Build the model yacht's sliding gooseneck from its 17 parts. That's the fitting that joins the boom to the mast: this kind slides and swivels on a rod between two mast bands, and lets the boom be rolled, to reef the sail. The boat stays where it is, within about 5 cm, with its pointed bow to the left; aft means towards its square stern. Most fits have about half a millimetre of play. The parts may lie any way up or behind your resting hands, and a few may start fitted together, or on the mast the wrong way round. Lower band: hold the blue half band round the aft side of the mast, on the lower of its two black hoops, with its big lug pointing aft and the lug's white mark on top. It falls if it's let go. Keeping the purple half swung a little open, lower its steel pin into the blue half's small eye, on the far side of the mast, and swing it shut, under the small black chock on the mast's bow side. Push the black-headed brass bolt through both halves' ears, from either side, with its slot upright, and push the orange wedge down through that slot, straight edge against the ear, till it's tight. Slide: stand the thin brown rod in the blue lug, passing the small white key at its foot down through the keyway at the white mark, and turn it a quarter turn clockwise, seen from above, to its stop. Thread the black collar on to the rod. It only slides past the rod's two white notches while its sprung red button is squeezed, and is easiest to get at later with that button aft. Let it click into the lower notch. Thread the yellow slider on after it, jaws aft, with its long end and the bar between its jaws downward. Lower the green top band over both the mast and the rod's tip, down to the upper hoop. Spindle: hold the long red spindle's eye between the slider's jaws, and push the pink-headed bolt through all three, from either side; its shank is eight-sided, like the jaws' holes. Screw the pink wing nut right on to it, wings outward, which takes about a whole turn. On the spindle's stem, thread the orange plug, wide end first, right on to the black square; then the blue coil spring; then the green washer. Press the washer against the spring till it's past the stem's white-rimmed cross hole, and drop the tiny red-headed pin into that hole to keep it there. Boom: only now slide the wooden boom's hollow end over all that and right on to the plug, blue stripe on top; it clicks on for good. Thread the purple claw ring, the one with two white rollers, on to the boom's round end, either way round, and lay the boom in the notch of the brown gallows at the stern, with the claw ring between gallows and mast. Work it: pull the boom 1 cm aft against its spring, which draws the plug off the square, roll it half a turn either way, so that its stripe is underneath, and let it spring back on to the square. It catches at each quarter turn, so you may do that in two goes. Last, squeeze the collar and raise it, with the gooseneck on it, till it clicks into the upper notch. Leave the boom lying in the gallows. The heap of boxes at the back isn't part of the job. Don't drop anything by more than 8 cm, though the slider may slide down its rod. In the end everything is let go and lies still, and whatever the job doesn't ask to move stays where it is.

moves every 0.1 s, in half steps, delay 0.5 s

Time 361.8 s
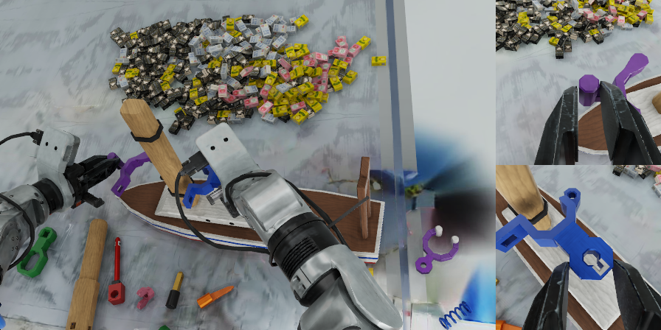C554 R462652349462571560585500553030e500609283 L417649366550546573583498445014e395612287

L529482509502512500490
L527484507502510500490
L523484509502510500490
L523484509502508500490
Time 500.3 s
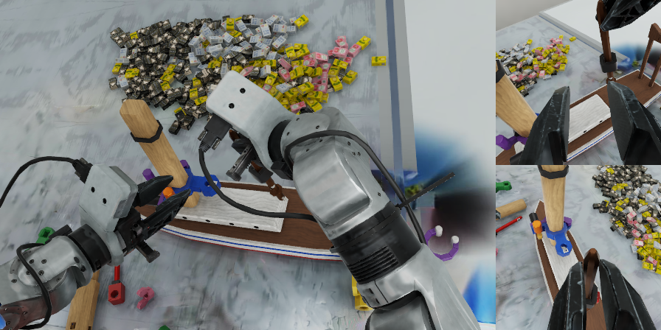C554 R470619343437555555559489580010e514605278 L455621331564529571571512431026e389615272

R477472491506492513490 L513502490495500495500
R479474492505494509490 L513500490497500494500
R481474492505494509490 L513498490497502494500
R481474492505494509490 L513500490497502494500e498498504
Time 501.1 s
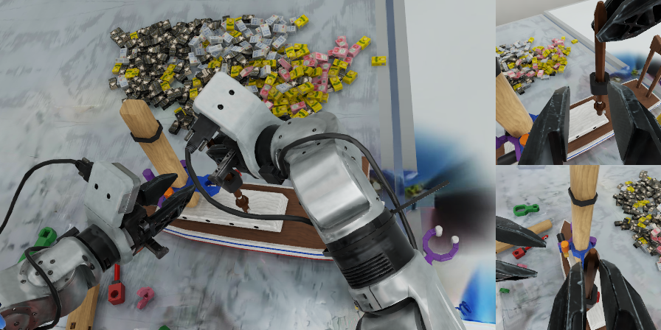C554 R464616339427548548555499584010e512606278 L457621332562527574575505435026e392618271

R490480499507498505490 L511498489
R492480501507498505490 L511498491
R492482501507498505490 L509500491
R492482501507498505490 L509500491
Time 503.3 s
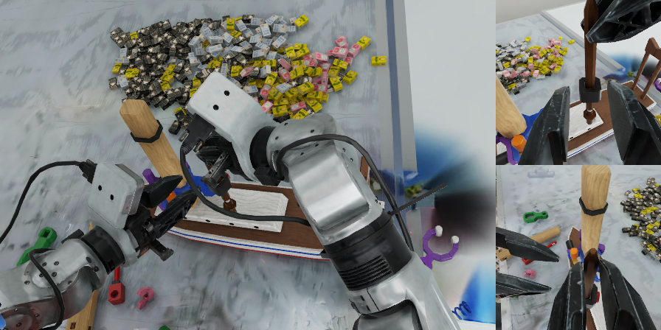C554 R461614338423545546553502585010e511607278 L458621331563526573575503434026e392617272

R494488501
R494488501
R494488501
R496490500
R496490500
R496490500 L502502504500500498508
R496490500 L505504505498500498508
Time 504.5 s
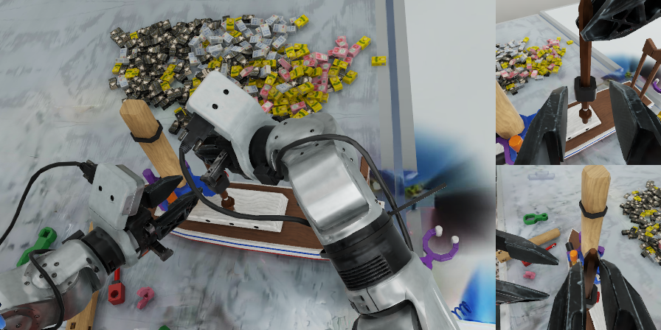C554 R461614338423544546552502585010e511607278 L459621331564526573575502434030e392618272

R498496500 L505504511
L503506512
L503508512498500502500
L505506511
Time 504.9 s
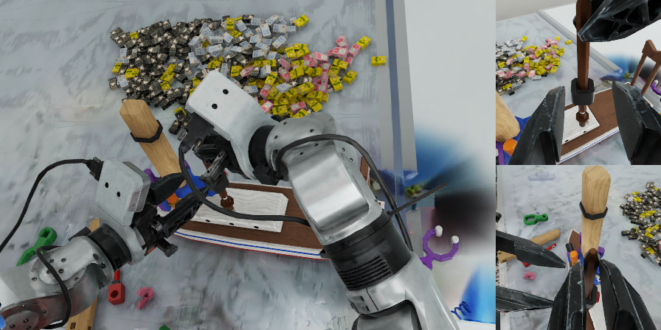C554 R461613338423543546552501585010e511607278 L460622332564527572575500434033e394618273

L505504511
L507506511498498500500
L503504510
L503504510
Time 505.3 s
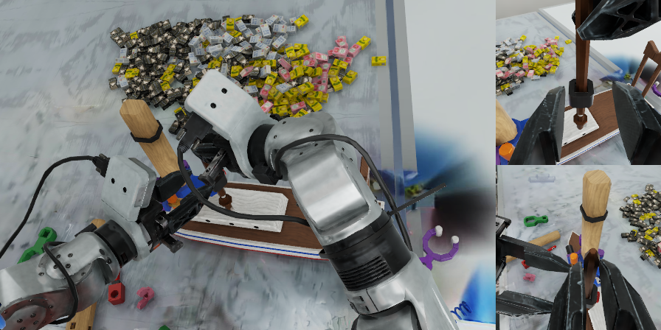C554 R461613338423543547552501585010e511607278 L461622333563527572575500434033e395619274

L503504512
L506504513
L506506513
L503504510
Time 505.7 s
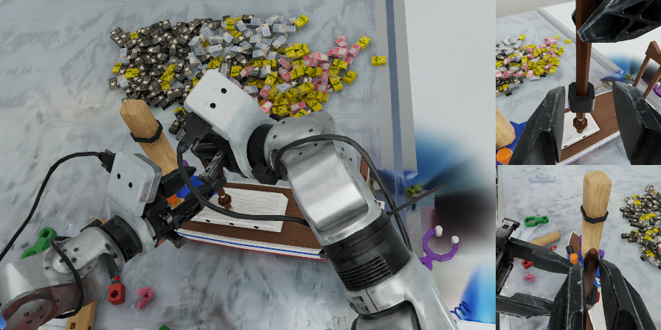C554 R460612338422543547552501586010e511607278 L462623334563528572575499434033e397619275

L503502512
L506498513
L506500513
L506500513
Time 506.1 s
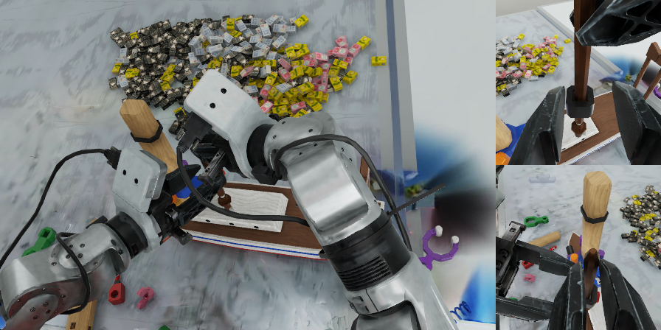C554 R460612338422542547552501586010e511607278 L463624336563528572575498434033e398619276

L503500512
L501498510
L501498506
L499496506
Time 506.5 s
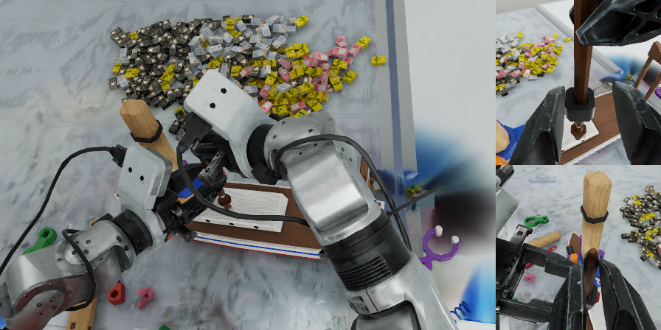C554 R460612338422542547552501586010e511607278 L464624337563529572575498434033e399619277

L499496506
L499496506
L499496506
L499496506
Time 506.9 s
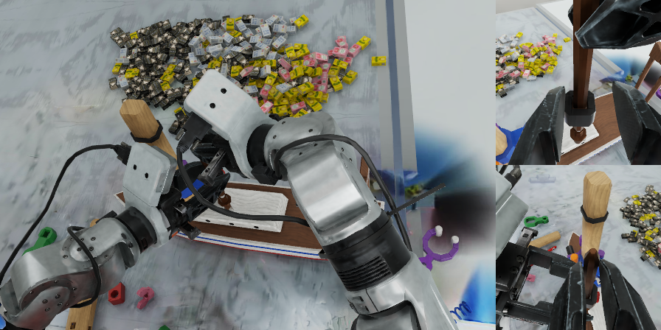C554 R460612338422542547552501586010e511607278 L465625337563529572575498434033e400620278

L499496506
L499496506
L499496506
L498498504
hold
L500500502500500500467
L500500500500500500467
L500500500500500500480
L504498498500504498491
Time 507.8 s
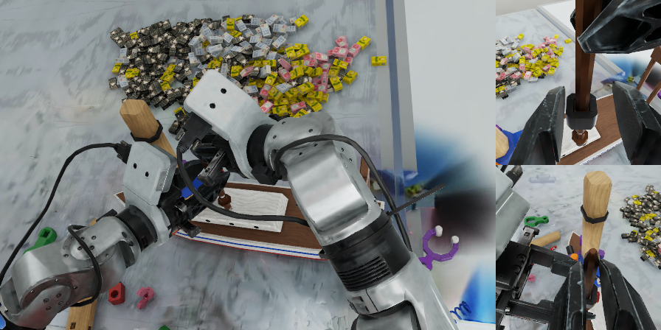C554 R460612338422542547552501586010e511607278 L465625338563529572576499435033e400619278

L504498498500504498491
L504498498500502498491
L504498498
L504498498
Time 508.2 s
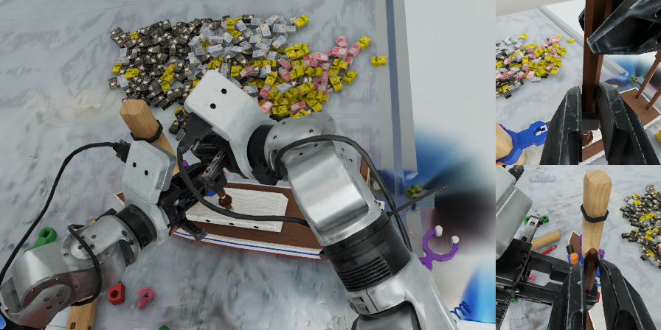C554 R461613338422543547552501586010e511607278 L465625339562529573577499436010e400619278

L502498498
L502498498
L504498498
L504498498
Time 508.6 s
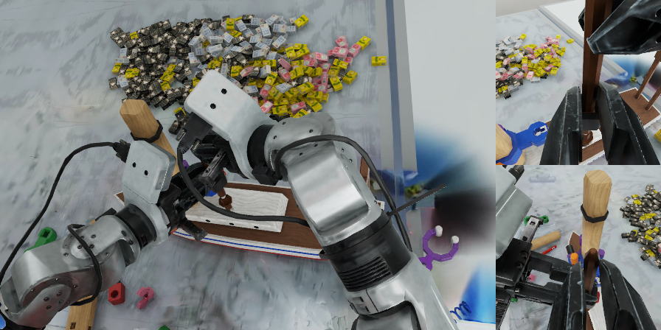C554 R461613338422543547552501586010e511607278 L465625339562528573576499435010e400619278

L502498498
L502498498
L504498498
L504498498
L502498498
L502498498
L504498498
L504498498
L502498498
L502498498
L504498498
L504498496
L502498496
L502498498
L504498498
L504498496
L502498498
L502498498
L504498498
R500498500500500500514 L504498496
R500498500500500500513 L502498496
R500500500500500500511 L504498498
L502498498
R502502500
R504504500
R504504500
R504504500
R504504500
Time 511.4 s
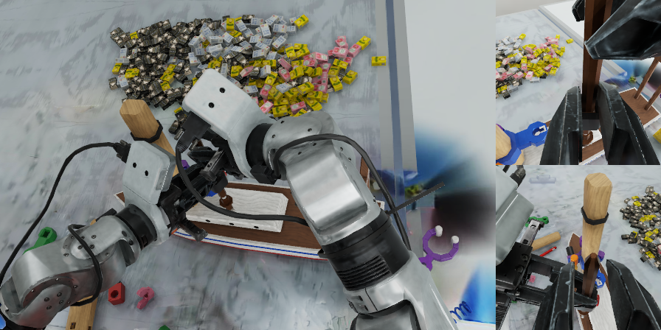C554 R460612338422542547551500586022e511607278 L465625339562528573576499435010e400619278

R504504500
R504504500
R504504500
R504504500
R504504500
R504504500
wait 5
Re522480501
Re545460503
R494500499e555442504
R486496498e547436509
R488496497497498506500e541430509
R490498497497500506500e533428510
R492498499497500506500e524424513
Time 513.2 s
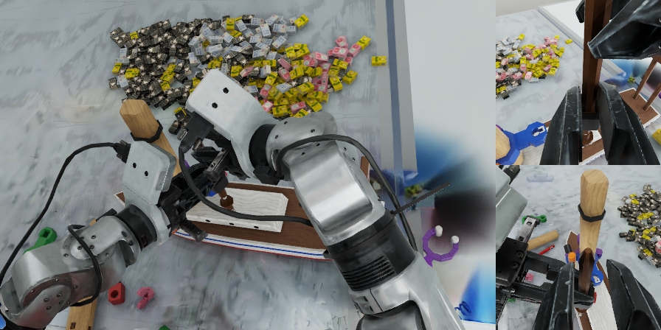C554 R462613338424543548553500585022e513605278 L465625338563528572576499435010e400619278

R492502499e513442511
R496502500
hold
R503494508
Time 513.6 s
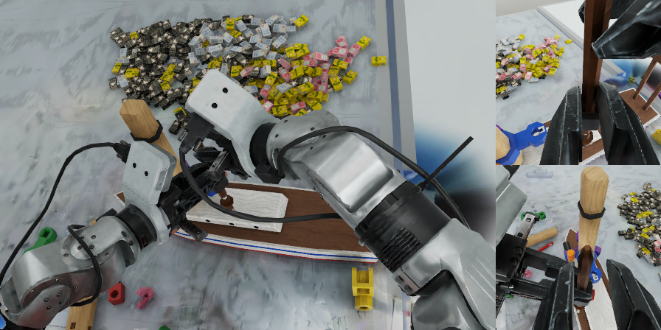C554 R462613338424544547552498585022e522594279 L465625338563528572576499435010e400619278

R503490510
R503490510
R503488510
R503488510
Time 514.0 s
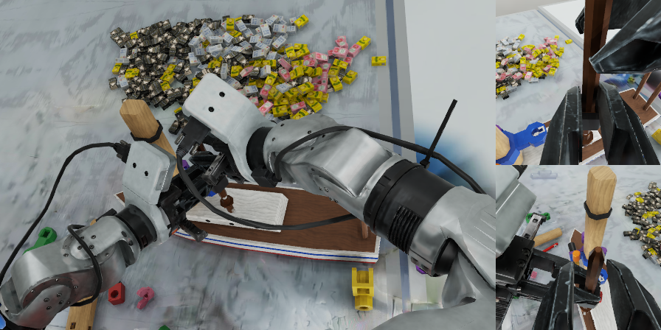C554 R460613337423544545551501586022e525585280 L465625338563528572576499435010e400619278

R503488510
R503488510
R503488510
R503490510
R501492508
R500496504
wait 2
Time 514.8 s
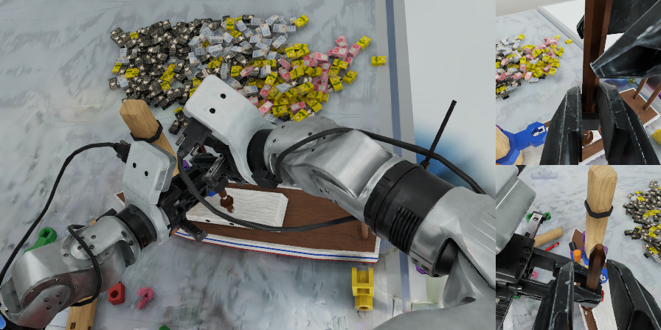C554 R460614337423544545551502586022e525585280 L465625338563528572576499435010e400619278

hold
hold
hold
hold
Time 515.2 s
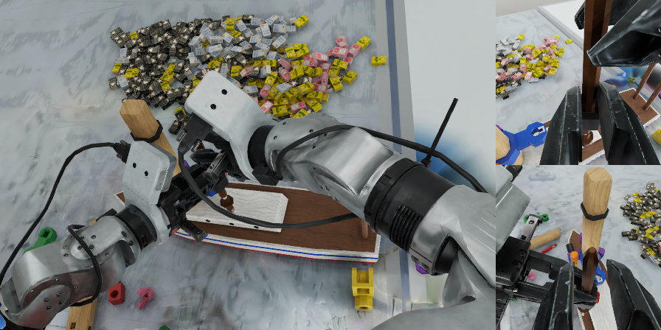C554 R461613338423543546552501586022e525584280 L465625338563528572576499435010e400619278

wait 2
R517490492 L498486504500498500491
R536480482500500498500 L497472510502494502491
R549488474502508502500 L494458517502488502491
R547506470505514505500 L492452519500484502491
R538534477511522511500 L487450524500480500491
R533548488518530514500 L483452528500476502491
R524562497522534516500 L479468531500474502491
R516568502522534516500 L479480531498474502491
R510548503515522508500 L484496522498482502491
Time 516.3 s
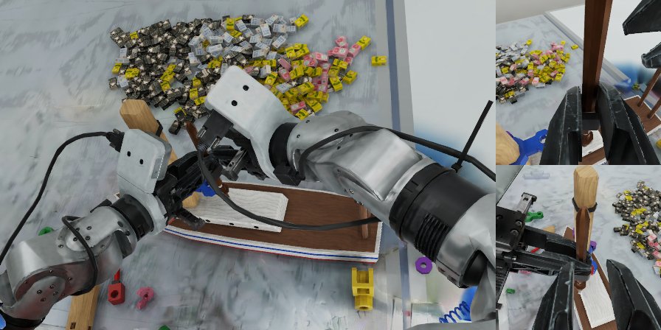C554 R468611336425543550556500583022e528582275 L464619341559527576579500438010e402619281

R510554503513522507500 L486512522498484504491
R508566503513526507500 L482526522498480504491
R504564500509522507500 L486522520500482502491
R506560499511520505500 L490532517500484502491
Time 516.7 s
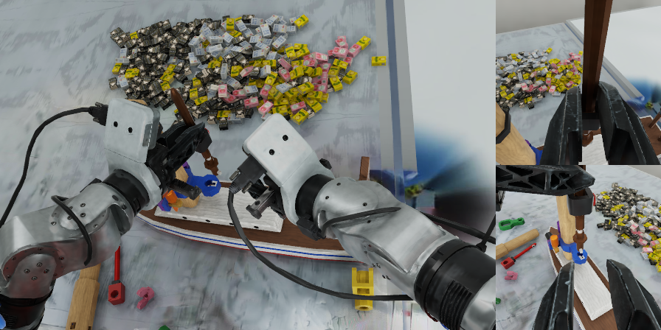C554 R474621334433532567570500571022e530589267 L462611345548525584587500450010e407619285

R506560499511520505500 L490538515500486502491
R502564496509520507500 L490542515500486504491
R503546494506512501500 L495526511500490502491
R503538492504510502500 L499522508500494502491
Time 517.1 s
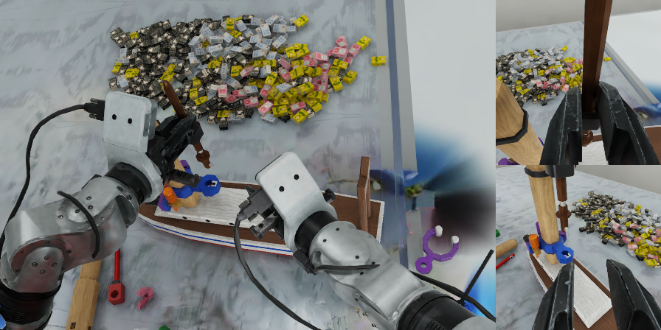C554 R475630335443522579581499559022e525600264 L459612349539526588591501459010e410619286

R501534492502508502500 L499524506500494502491
R497536490502508504500 L499526506
R501532490502506502500 L500522504500496502491
R497528488502504502500 L500518502
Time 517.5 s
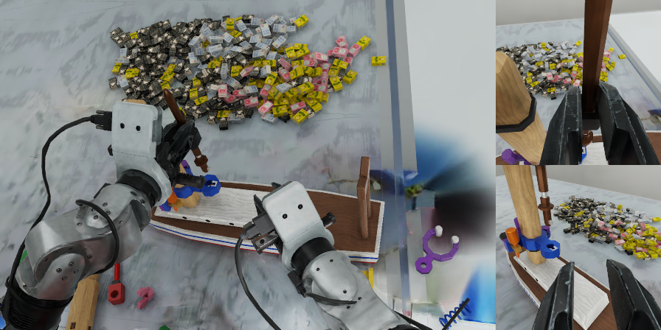C554 R476639337453514587588499547022e518609263 L457618351530527591595501468010e410621283

R497524488500502502500 L500516502500498502491
R492522487498502502500 L502512502
R492522487 L502512502500498502491
R490522487498500502500 L502512502
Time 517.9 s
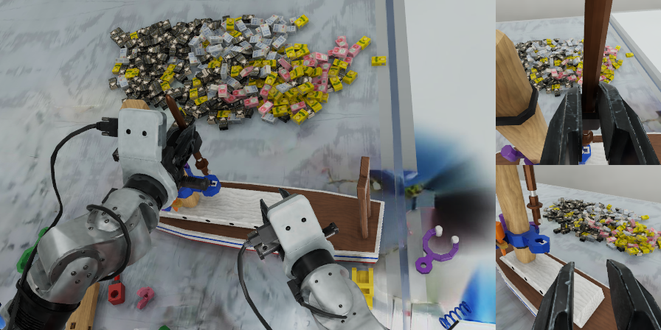C554 R477643338460510591591499541022e513613262 L456621353527527593596502472010e410621282

R488522487500500502500 L502514502500498502491
R488518487 L502510500
R488512487 L504506500
R486508488498494498500 L504502500
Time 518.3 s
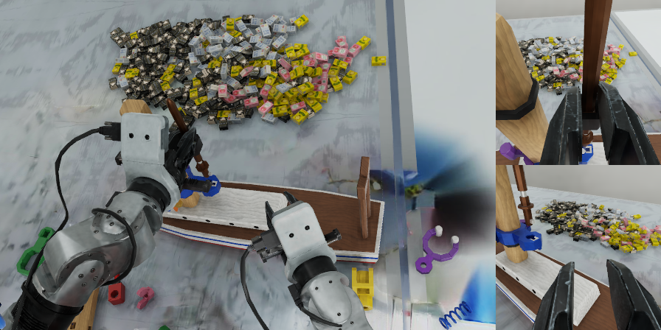C554 R479646338464507593593500536022e509616263 L455623353525527593596501473010e411622281

R482508488498494500500 L504502500
R482508488498494500500 L504502500
R482508488498494500500 L504502500
R484508488498494500500 L504502500
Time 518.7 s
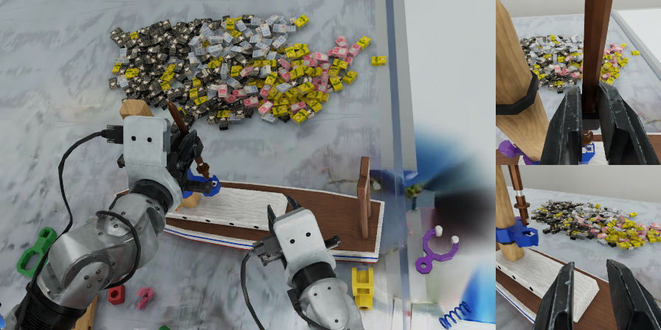C554 R479648338467506594594500533022e506617263 L455625354524527593597501475010e411622281

R484508488496494500500 L504502500
R485508490496494500500 L504502500
R483508490496494500500 L504500500
R482510488496494500500
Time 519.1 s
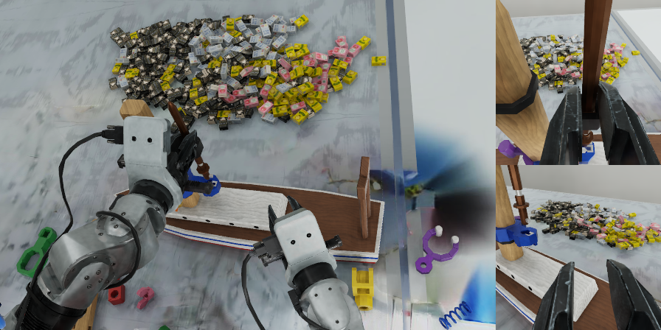C554 R479648338467506594594500533022e506617263 L455625354524527593597501475010e411622281

R482508488496494500500
R482508488496494500500
R480508488496494500500
R482510488496494500500
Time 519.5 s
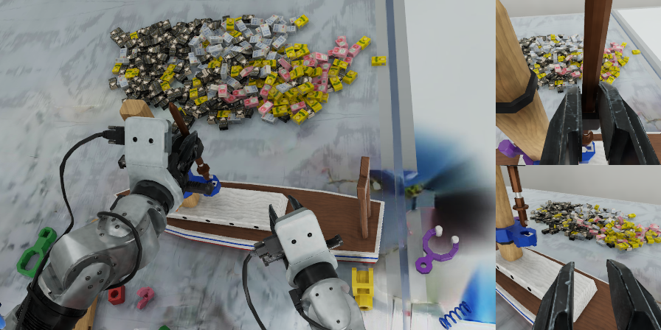C554 R479648338467506594594500533022e506617263 L455625353524527593597502475010e411622281

R482510488496494500500
R482510486496494500500
R482510488496494500500
R482510488496492500500
R482510486496492500500
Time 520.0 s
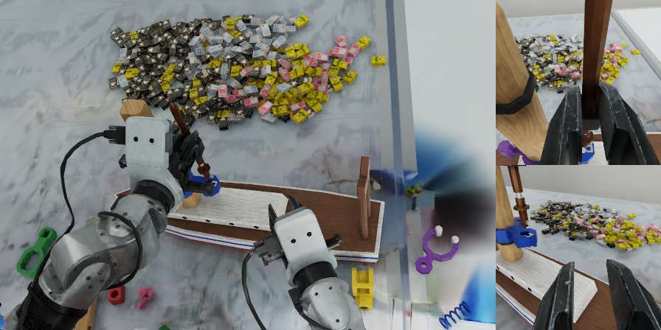C554 R479647338467506594594500533022e506617263 L455625353524527593597502474010e411622281

R482510488496494500500
R484510488498494498500
R484510488498494498500
R484510488496494500500
R482508488498494500500
R482508488496494500500
R476512485496494500500
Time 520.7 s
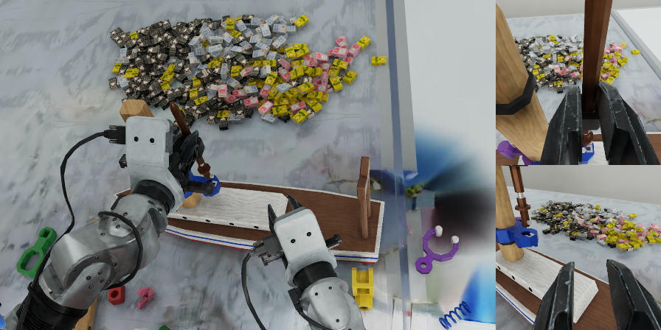C554 R479647338466506594594500534022e506617263 L455625353524527593597502474010e411622281

R472514481496494500500
R469516479496494500500
R475516479496494500500
R480514482498494500500
R482512484498494500500
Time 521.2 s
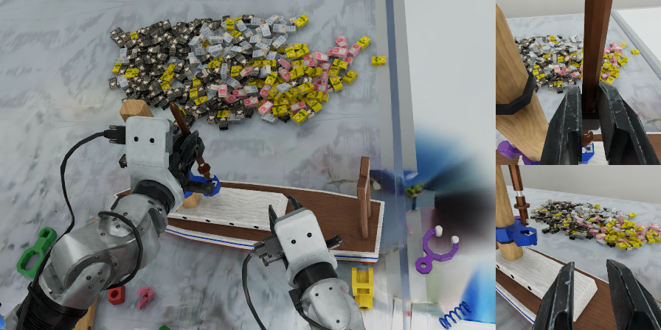C554 R479648338467506594594500534022e506617263 L455625353524527593597502474010e411622281

R486510488496492498500
R489506491496492498500
R491504493496494500500
R487502493496494502500
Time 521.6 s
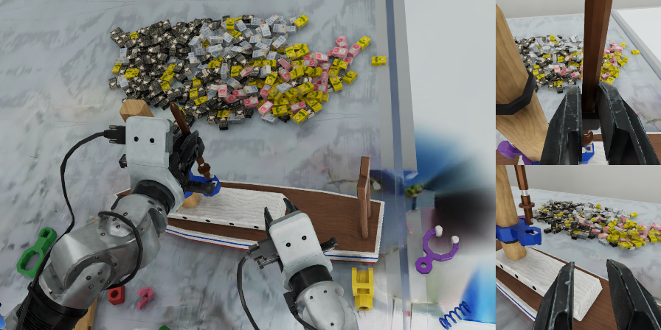C554 R478648337467506594594500533022e505617263 L455625353524527593597502474010e411622281

R489502493498494502500
R487504493498494500500
R485506492498494500500
R485506492496494500500
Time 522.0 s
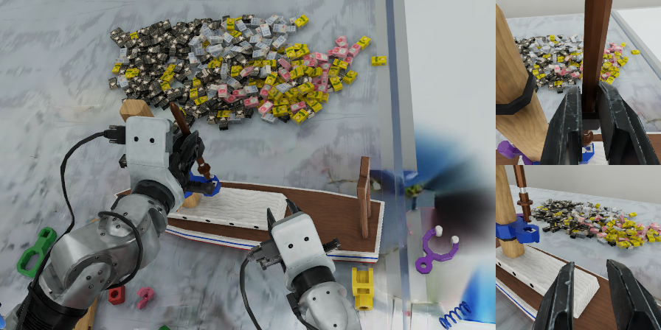C554 R479648337466506594594499534022e505617263 L455625353524527593597502474010e411622281

R485506490496494500500
R485506490496494500500
R483508490498494502500
R483510490496494500500
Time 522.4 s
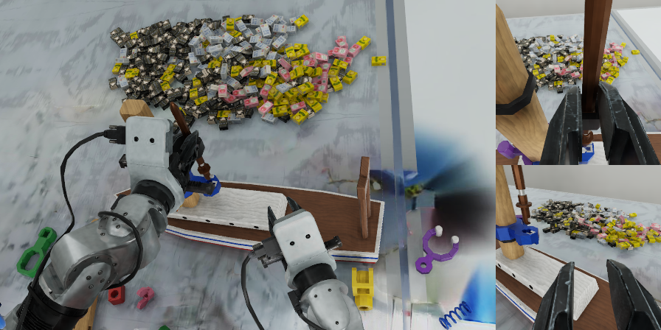C554 R479648338466506594594499534022e506617263 L455625353524527593597502474010e411622281

R485510490
R487506489
R482506488498494502500
R482508488498494500500
